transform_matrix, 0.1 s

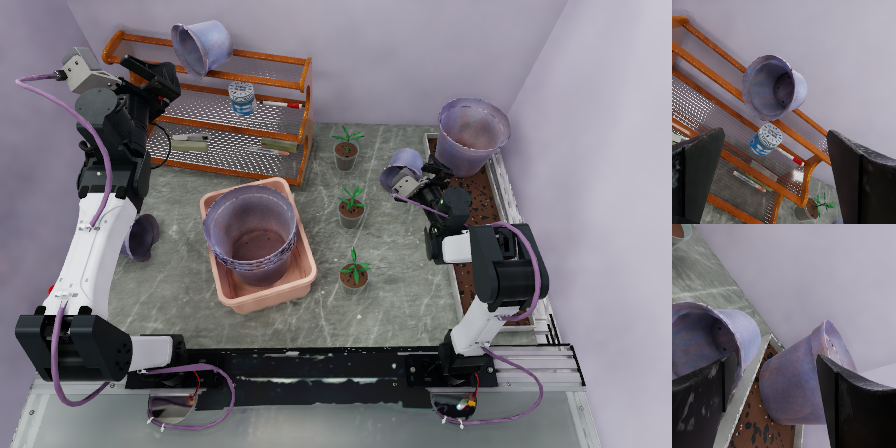R 461 -257 157, 94 33 2, 17 -54 83, 70. L 442 308 424, 99 13 9, 5 -80 60, 88. Camera -179 -3 950, 51 -4 -86, -1 -100 4
right matrix: -0.282 0.170 0.944 0.461 0.778 -0.536 0.329 -0.257 0.561 0.827 0.019 0.157; gripper: 0.070
left matrix: -0.154 0.051 0.987 0.442 0.584 -0.801 0.133 0.308 0.797 0.597 0.093 0.424; gripper: 0.088

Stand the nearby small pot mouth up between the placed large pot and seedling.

right matrix: -0.467 0.189 0.864 0.451 0.789 -0.351 0.503 -0.224 0.399 0.917 0.015 0.134
